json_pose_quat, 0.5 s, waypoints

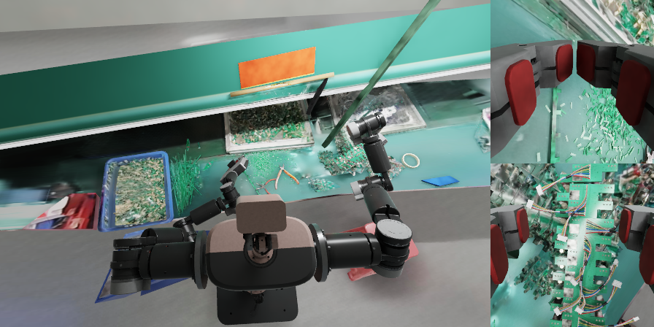R 551 -587 167, 27 -28 -92, -85 -51 -10, 105. L 577 53 38, 68 -12 -73, 39 -78 50, 13. Camera -112 32 1308, 47 -1 -88, -5 -100 -2
{"right": {"position": [0.551, -0.587, 0.167], "rotation": [0.052, 0.849, -0.490, 0.192], "gripper": 0.105}, "left": {"position": [0.577, 0.053, 0.038], "rotation": [0.175, 0.884, 0.284, 0.327], "gripper": 0.013}}

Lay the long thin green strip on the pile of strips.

{"right": {"rotation": [0.052, 0.849, -0.490, 0.191], "gripper": 0.106}, "left": {"position": [0.580, 0.050, 0.021], "rotation": [0.171, 0.885, 0.283, 0.327]}}
